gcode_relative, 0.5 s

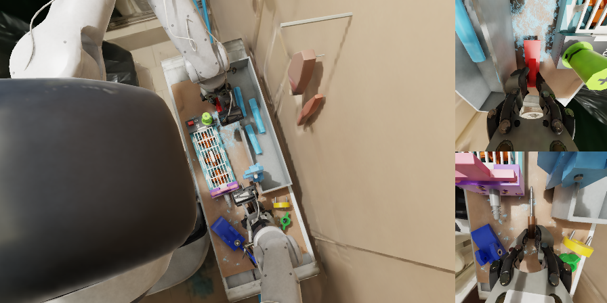R 292 -62 20, -6 50 -86, 99 12 0, 14. L 276 291 40, 8 -7 -99, -99 -11 -7, 13. Camera 216 -62 1056, 5 18 -98, 97 -25 0

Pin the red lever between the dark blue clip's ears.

T1 G91 G1 X-54.0 Y-43.4 Z66.0 A2.6 B8.6 C-18.8 S0.0
T2 G91 G1 X-7.2 Y-23.0 Z91.5 A1.0 B0.5 C-14.3 S0.0
